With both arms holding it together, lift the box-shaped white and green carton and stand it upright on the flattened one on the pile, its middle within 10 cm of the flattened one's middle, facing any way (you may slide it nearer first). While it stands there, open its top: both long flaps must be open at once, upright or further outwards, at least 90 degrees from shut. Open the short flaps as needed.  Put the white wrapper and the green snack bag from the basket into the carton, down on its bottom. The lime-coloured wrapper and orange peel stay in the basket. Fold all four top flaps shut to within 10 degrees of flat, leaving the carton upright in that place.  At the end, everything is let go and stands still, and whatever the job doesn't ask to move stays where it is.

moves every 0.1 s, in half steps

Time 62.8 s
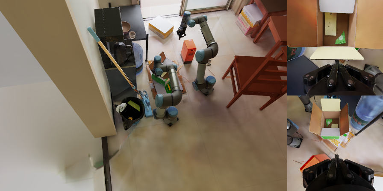C563 R605970681485596475422504562000 L536999571501600495579496438000

L560488578
L564502580
L562528577
L560544573
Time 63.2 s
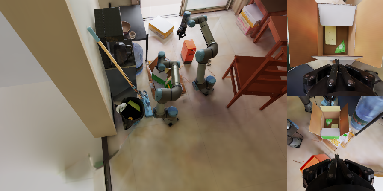C563 R605970681485596475422504562000 L545999583501600495579496438000

L550566558
L543574548
L526572526
L517564515
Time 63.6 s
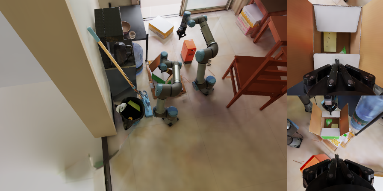C563 R605970681485596475422504562000 L553999592501600495579496438000

L507550503
L506544501
R478508488502486506500 L505498497498508501500
R454514477502474511500 L507456496497516502500
